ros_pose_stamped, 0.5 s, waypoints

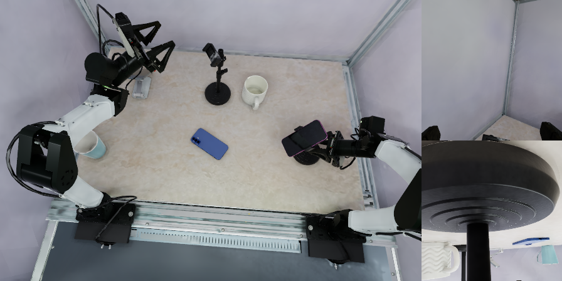R 285 -329 72, 25 68 -69, -93 36 2, 43. L 449 199 396, 56 -76 33, -83 -55 13, 91. Camera -39 38 883, 36 2 -93, 7 -100 1
right_pose: {position: {x: 0.2849, y: -0.3292, z: 0.0723}, orientation: {x: -0.515, y: 0.760, z: 0.232, w: 0.321}}
right_gripper: {position: 0.0427}
left_pose: {position: {x: 0.4487, y: 0.1986, z: 0.3959}, orientation: {x: 0.533, y: -0.225, z: 0.699, w: 0.420}}
left_gripper: {position: 0.0910}

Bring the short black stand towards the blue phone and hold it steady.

right_pose: {position: {x: 0.2877, y: -0.3289, z: 0.0735}, orientation: {x: -0.514, y: 0.758, z: 0.232, w: 0.328}}
right_gripper: {position: 0.0424}
left_pose: {position: {x: 0.4488, y: 0.1985, z: 0.3957}, orientation: {x: 0.534, y: -0.225, z: 0.699, w: 0.420}}
left_gripper: {position: 0.0920}
